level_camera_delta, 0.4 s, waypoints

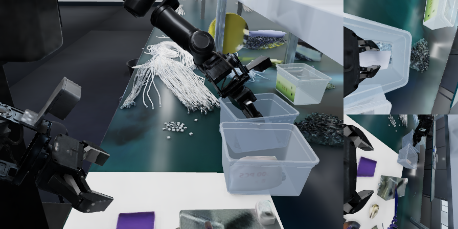R -100 338 386, 78 59 20, 23 2 -97, 107. L 269 437 794, 57 82 -1, 20 -16 -97, 46. Camera 507, 0 46 89, 100 0 0

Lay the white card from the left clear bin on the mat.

L498494494495500497491
